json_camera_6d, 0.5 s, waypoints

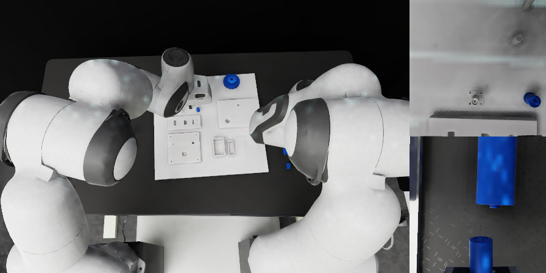R 267 -17 1067, 0 36 93, 99 -11 4, 13. L -77 -102 1081, -1 37 93, 100 -8 5, 47. Camera 1057, -1 -35 -94
{"right": {"position": [0.267, -0.017, 1.067], "rotation": [-0.119, -0.927, 0.355, 0.993, -0.112, 0.038], "gripper": 0.013}, "left": {"position": [-0.077, -0.102, 1.081], "rotation": [-0.093, -0.927, 0.363, 0.996, -0.081, 0.048], "gripper": 0.047}}

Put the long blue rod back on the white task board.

{"right": {"position": [0.201, 0.004, 1.053], "rotation": [-0.108, -0.929, 0.354, 0.994, -0.106, 0.025], "gripper": 0.000}, "left": {"position": [-0.215, -0.043, 1.055], "rotation": [-0.072, -0.931, 0.358, 0.997, -0.073, 0.011], "gripper": 0.048}}
